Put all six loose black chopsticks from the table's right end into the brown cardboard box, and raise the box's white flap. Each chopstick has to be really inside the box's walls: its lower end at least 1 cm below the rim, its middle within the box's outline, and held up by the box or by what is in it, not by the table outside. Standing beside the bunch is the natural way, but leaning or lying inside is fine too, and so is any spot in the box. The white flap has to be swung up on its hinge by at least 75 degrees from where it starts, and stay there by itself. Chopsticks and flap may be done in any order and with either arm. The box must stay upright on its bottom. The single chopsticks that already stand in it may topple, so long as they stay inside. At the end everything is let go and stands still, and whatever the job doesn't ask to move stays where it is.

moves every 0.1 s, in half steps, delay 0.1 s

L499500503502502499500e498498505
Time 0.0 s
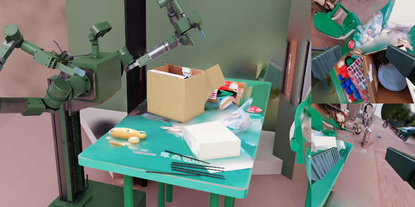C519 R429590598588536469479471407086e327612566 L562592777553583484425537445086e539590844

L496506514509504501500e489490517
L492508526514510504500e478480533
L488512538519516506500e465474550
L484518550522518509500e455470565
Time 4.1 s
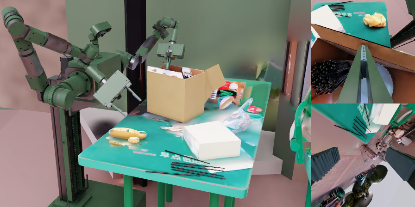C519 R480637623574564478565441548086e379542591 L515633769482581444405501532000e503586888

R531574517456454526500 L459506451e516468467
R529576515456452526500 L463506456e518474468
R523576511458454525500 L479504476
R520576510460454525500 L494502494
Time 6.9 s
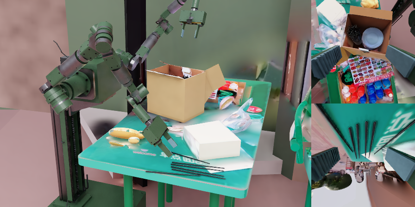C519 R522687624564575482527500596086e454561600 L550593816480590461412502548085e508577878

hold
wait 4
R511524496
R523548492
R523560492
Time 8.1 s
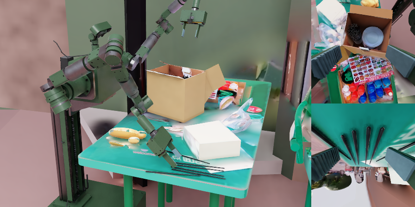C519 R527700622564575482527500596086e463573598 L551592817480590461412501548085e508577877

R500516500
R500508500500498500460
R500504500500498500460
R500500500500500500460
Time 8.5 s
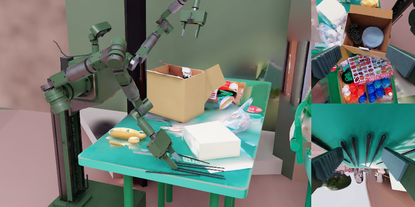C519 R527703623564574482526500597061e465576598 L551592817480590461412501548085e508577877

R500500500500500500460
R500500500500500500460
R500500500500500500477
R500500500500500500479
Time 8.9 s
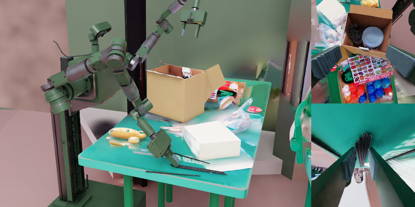C519 R527703623565574483526500597022e465575598 L551592817480590461412501548085e508577877

R500500500500500500479
R500500500500500500479
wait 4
R500466500
R500432500
R502394499502502499490
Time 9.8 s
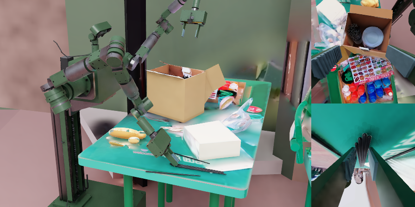C519 R527699623564575483526501597022e462571599 L551592817480590461412501548085e508577877

R501374504
R497368520509508501490
R494370536516514503490
R489380559523520505495
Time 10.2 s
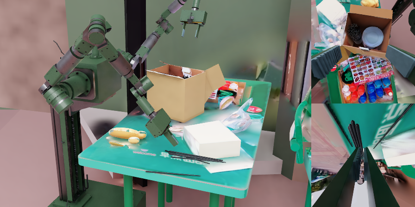C519 R525675625561577484530497595003e445552605 L551592817480590461412501548085e508577877

R484390576528526507500
R479402590536530511500
R477408597538532512500
R476414600538530512500
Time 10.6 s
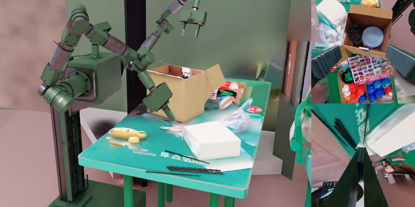C519 R522653642553584490548479585000e431543607 L551592817480590461412501548085e508577877

R477414599537530510500
R477414599538532512500
R476414600538530512500
R476414600538530512500
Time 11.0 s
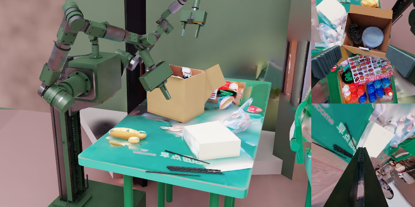C519 R517635663545589504568463563000e428541608 L551592817480590461412501548085e508577877

R476414600538530512500
R476414600536530513500
R476414600536530513500
R476414602538530512500
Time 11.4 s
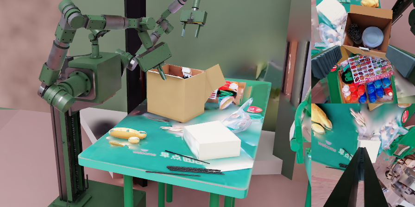C519 R512617684539590519584457533000e426539612 L551592817480590461412501548085e508577877

R476414600538530512500
R476414600536530513500
R476414600536530513500e514502516
R478416601536530511500e522506514
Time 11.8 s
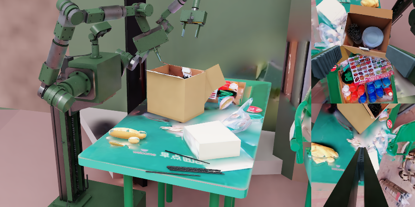C519 R507598705537586535592460501000e424537619 L551592817480590461412501548085e508577877

R480418600536528511500
R490424603536528511500
R499432606534526512500
R516444611529522509500e541510558
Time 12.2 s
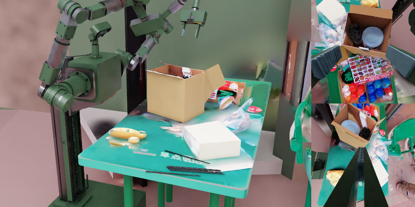C519 R504582726539578549591472470000e427537626 L551592817480590461412501548085e508577877

R528456611526522508500e557520565
R541474611522516507500
R553484604517514507500
R557496597513512506500
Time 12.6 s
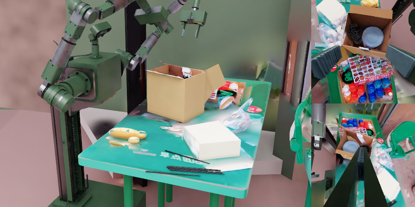C519 R511572749544570556587484453000e435540641 L551592817480590461412501548085e508577877

R559504590510508503500e565550583
R550508571508506504500e562550567
R543510555506504504500
R523506530
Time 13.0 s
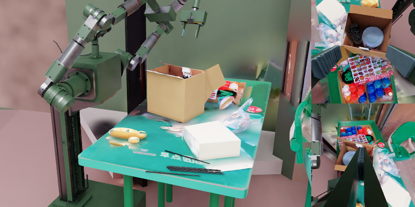C519 R522572766545567559584490447000e446547657 L551592817480590461412501548085e508577877

R503506509
R498502501
hold
hold
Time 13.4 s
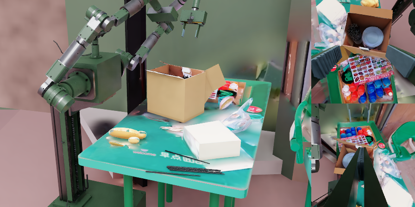C519 R524572768545567559584491446000e447550661 L551592817480590461412501548085e508577877

hold
R498520469490492495514
R498542439480482492507
R499556411473476490500
R496568398468472488500
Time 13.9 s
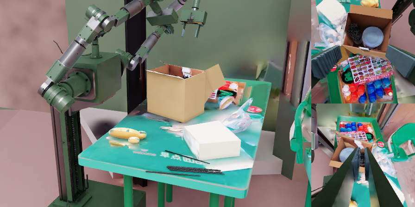C519 R523578761543571556588482456007e448549654 L551592817480590461412501548085e508577877

R495572389468472486507
R497572389468472486507
R497572389466470487507
R497572389466470488500
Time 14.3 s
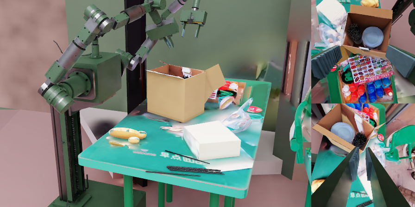C519 R522594738539580546592465483013e449548636 L551592817480590461412501548085e508577877

R495572387466472488506
R495574387466472487505
R497572389466470487506
R497572389466470487505
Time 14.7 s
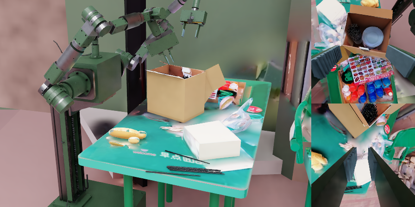C519 R521609715538586533588455514022e448549622 L551592817480590461412501548085e508577877

R495572389466472487506
R495574389466472487505
R497574389466470487506
R495574389466470487505
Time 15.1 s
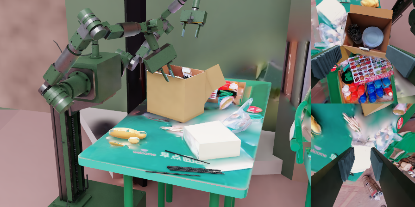C519 R520625691542589518577455545031e445550609 L551592817480590461412501548085e508577877

R495572389468470486506
R495572389466470487505
R495572389466472487506
R496572391466470487505
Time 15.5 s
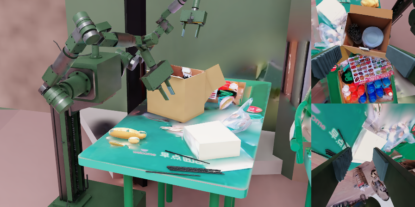C519 R519641668548588506559463572040e441553598 L551592817480590461412501548085e508577877

R496574391466470487506
R496574391466470487500
R496576398468472488505
R495578402471476489500
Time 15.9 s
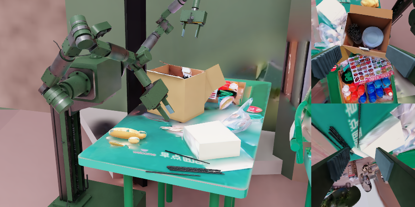C519 R519656646557582495538479590048e437555589 L551592817480590461412501548085e508577877

R495582413476478492500
R494584422478480493500
R496584434483484493500
R495582444485488495500
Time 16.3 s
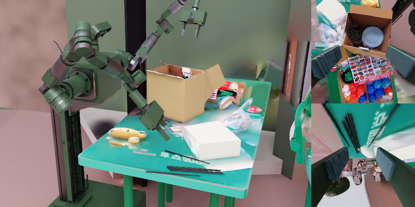C519 R518673628563577491522494597051e439561582 L551592817480590461412501548085e508577877

R496568459490492497500
R498554469493494498500
R498530484
R497510497
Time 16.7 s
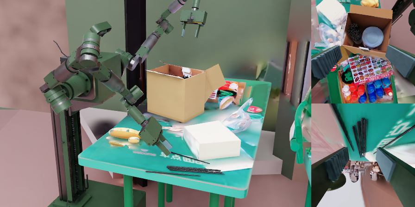C519 R518686620566574489516500599051e444570578 L551592817480590461412501548085e508577877

hold
hold
hold
R513524495500498500500
R527546493
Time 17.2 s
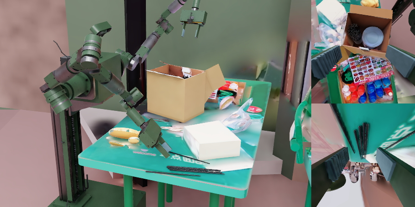C519 R518687619566574489516500599051e445572577 L551592817480590461412501548085e508577877

R529560492500496500500
R527562493500494500500
R515550495
R504538499
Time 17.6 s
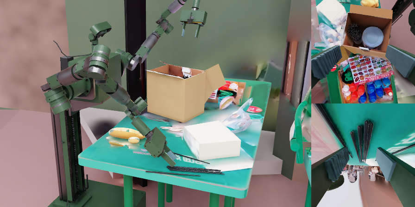C519 R524698618567574491513500599051e451581575 L551592817480590461412501548085e508577877

R500526500
R498518501
R500508500500500500460
R500504500500500500460
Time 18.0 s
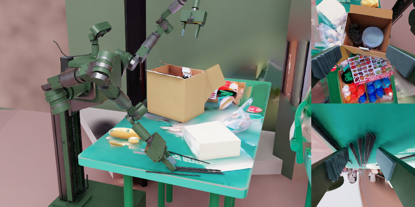C519 R524703617566574491513500599043e454585574 L551592817480590461412501548085e508577877

R501500502500500500465
R500500500500500500477
R500500500500500500477
R500500500500500500477
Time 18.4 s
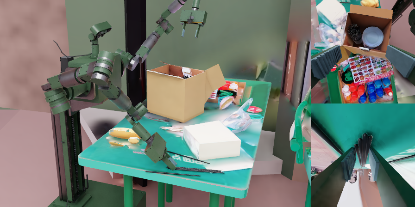C519 R524703617566574491513500599024e454586574 L551592817480590461412501548085e508577877

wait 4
R500500500500500500514
R500500500500500500507
hold
hold
hold
